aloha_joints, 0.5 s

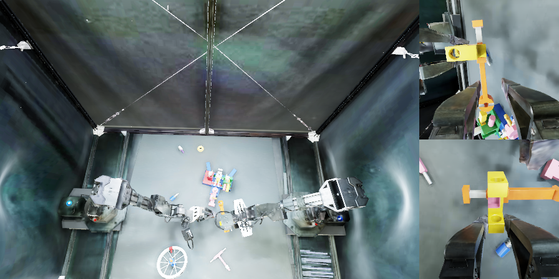R joints 7 -6 44 -1 28 -6, -45 -127 78, -4 39 -92, 97 24 6, 17. L joints -4 21 39 -3 -38 90, -21 -42 70, -4 -91 -41, -3 41 -91, 26. Camera -202 5 1269, 43 -2 -90, 2 -100 3
[-0.062, 0.370, 0.688, -0.054, -0.667, 1.562, 0.43, 0.123, -0.099, 0.766, -0.020, 0.487, -0.099, 0.29]

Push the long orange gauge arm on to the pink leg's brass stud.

[-0.059, 0.362, 0.682, -0.045, -0.674, 1.549, 0.43, 0.123, -0.099, 0.766, -0.020, 0.487, -0.099, 0.00]
